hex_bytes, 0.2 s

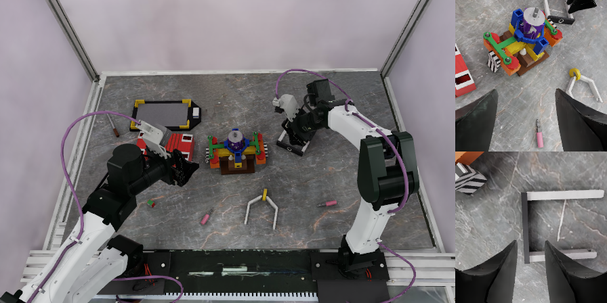R 191 884 564, -47 83 31, 53 -1 85, 28. L -134 745 407, 62 32 71, 78 -28 -56, 60. Camera 956, -3 86 50, 100 3 0

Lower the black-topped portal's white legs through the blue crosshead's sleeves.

8157F08528227F680FABE8008008008008008004AC
